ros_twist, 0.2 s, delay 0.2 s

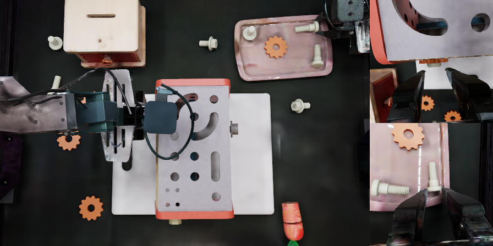R 307 -299 24, 17 52 -84, 97 9 25, 24. L 86 90 109, 13 -35 -93, -99 1 -14, 33. Camera 1 4 698, 12 1 -99, 0 -100 -1

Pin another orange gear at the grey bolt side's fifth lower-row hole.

right_twist: {linear: {x: 0.000, y: 0.000, z: 0.000}, angular: {x: 0.00, y: 0.00, z: 0.00}}
right_gripper: {position: 0.000}
left_twist: {linear: {x: -0.023, y: 0.129, z: -0.039}, angular: {x: 0.28, y: 0.06, z: -0.05}}
left_gripper: {position: 0.036}
